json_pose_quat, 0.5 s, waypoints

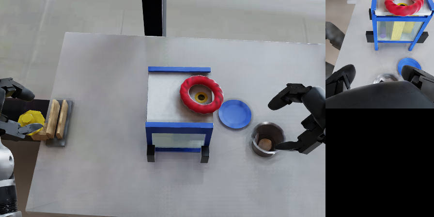R 329 -194 133, -1 75 -66, 100 1 -1, 69, tips -20 43 130, -22 123 124, -50 42 52. L 362 256 120, 26 -56 -79, 93 35 6, 54, tips -2 44 123, 2 110 126, 41 35 57. Camera 6 4 773, 49 1 -87, 1 -100 -1
{"right": {"position": [0.329, -0.194, 0.133], "rotation": [0.294, -0.642, -0.647, -0.287], "gripper": 0.069, "thumb": [-0.020, 0.043, 0.130], "index": [-0.022, 0.123, 0.124], "middle": [-0.050, 0.042, 0.052]}, "left": {"position": [0.362, 0.256, 0.120], "rotation": [0.283, 0.545, 0.772, -0.164], "gripper": 0.054, "thumb": [-0.002, 0.044, 0.123], "index": [0.002, 0.110, 0.126], "middle": [0.041, 0.035, 0.057]}}

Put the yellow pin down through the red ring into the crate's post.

{"right": {"rotation": [0.295, -0.643, -0.647, -0.286], "gripper": 0.075, "index": [-0.022, 0.122, 0.124]}, "left": {"position": [0.358, 0.295, 0.095], "rotation": [0.326, 0.440, 0.815, -0.188], "gripper": 0.049, "thumb": [-0.002, 0.043, 0.123]}}
